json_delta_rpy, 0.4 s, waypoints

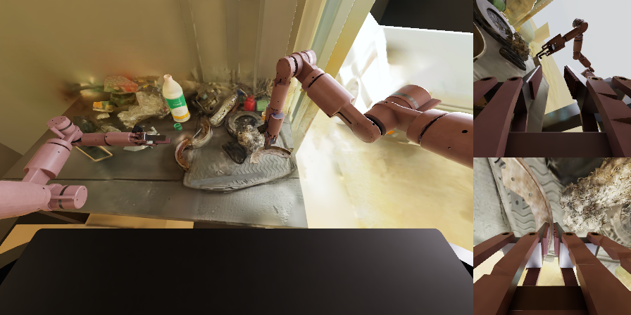R 517 -134 99, -1 0 -100, 98 21 -1, 7. L 472 274 188, 0 -100 0, -48 0 88, 36. Base. Head 0 54. Camera 61 2 645, 58 0 -81, 0 -100 0

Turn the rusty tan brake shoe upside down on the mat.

{"right": {"position": {"x": 3.6, "y": 1.9, "z": -18.9}, "rotation": {"roll": -0.2, "pitch": 0.2, "yaw": -0.1}, "grip": 0.00}, "left": {"position": {"x": 0.0, "y": 0.0, "z": -0.1}, "rotation": {"roll": 0.0, "pitch": 0.1, "yaw": 0.0}}, "base": {"forward": -0.1, "left": 0.0, "turn_left": 0.0}}
